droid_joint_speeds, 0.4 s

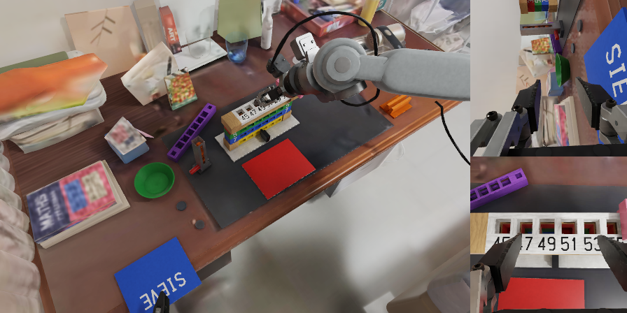R joints -130 -70 103 74 153 -34 54, 706 -16 186, 56 9 -82, 14 -99 -1, 75. L joints -59 46 103 -107 37 -46 -9, 372 420 89, 89 -45 -11, -11 3 -99, 34. Camera 231 308 814, 47 -22 -86, -44 -90 -1

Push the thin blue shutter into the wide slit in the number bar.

[0.00, 0.00, 0.00, 0.00, 0.00, 0.00, 0.00, 0.25, -0.11, -0.20, 0.40, 0.42, 0.53, 0.00, -0.84, 0.68]
